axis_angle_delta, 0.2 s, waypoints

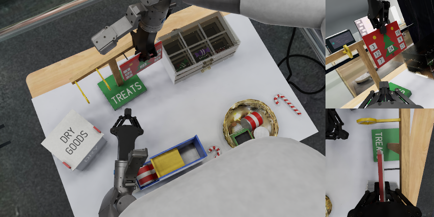R 476 -75 226, -3 25 -97, 99 13 0, 10. L 379 15 139, 88 -47 13, -40 -85 -35, 0. Camera 123 31 1012, 24 -12 -96, -44 -90 0

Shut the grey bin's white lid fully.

right position: 0.3 0.0 0.0; rotation: 0.26 -0.58 0.77 0.2; gripper: 0.0
left position: 0.0 0.0 0.0; rotation: -0.67 0.65 0.36 0.1
